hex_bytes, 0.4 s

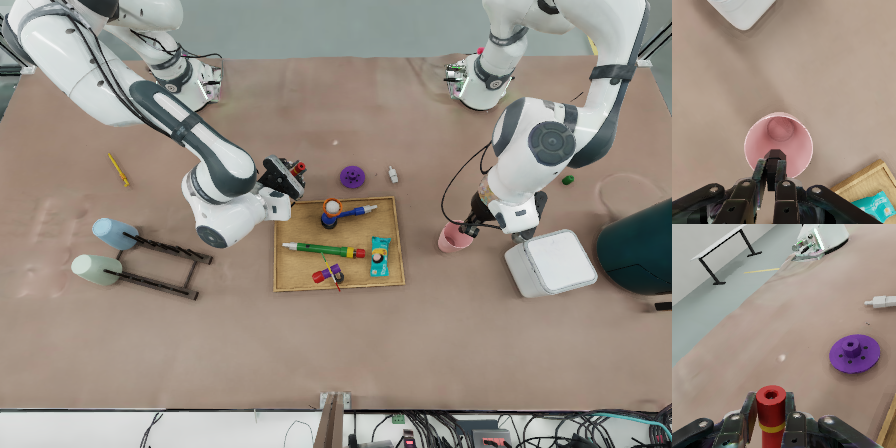R -121 795 458, 42 51 75, 63 43 -64, 24. L 320 762 273, 0 100 -1, -50 -1 -86, 9. Camera 933, -2 94 34, 100 2 0

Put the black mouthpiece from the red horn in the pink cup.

800800800800800800FFE7FD8008BD800800800FFF
